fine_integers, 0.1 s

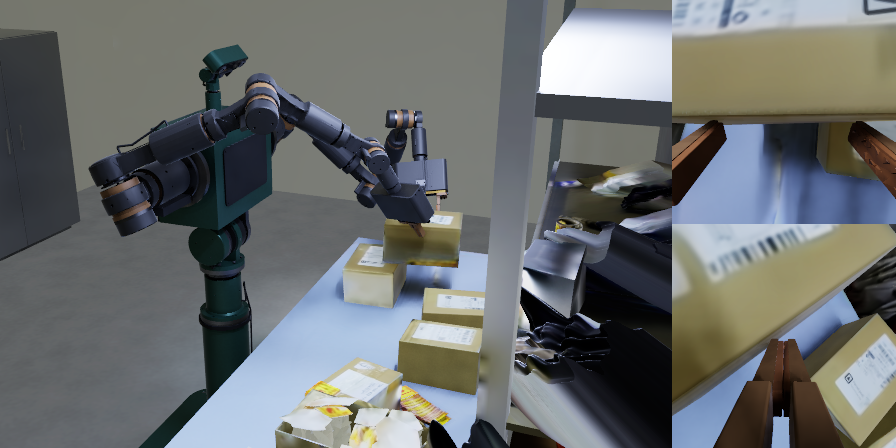R 537 59 228, 36 40 -84, 87 -46 16, 0. L 506 220 217, 22 -52 -82, -97 -21 -13, 72. Camera 948 -1675 896, -32 88 -34, 94 34 0
53663,5878,22846,-24282,-15419,-8158,0,50585,21966,21745,21127,-17848,7743,7186

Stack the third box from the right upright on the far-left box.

48809,6477,22972,-24453,-15231,-8210,0,46212,22277,21669,20925,-18061,7702,7184
